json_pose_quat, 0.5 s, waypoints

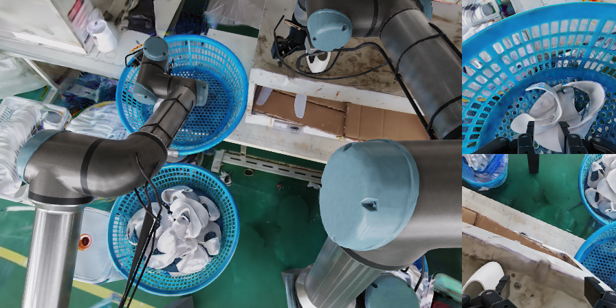R 639 -310 68, 1 1 -100, 8 100 2, 87. L 860 130 -230, 23 18 -96, 60 -80 -1, 32. Camera 146 -13 779, 34 -7 -94, -23 -97 -1
{"right": {"position": [0.639, -0.310, 0.068], "rotation": [0.004, 0.038, 0.999, 0.007], "gripper": 0.087}, "left": {"position": [0.860, 0.130, -0.230], "rotation": [0.049, -0.938, -0.315, -0.137], "gripper": 0.032}}

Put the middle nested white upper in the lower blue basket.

{"right": {"position": [0.697, -0.422, 0.088], "rotation": [-0.003, 0.207, 0.978, 0.022], "gripper": 0.088}, "left": {"position": [0.884, 0.114, -0.238], "rotation": [0.050, -0.940, -0.306, -0.142]}}
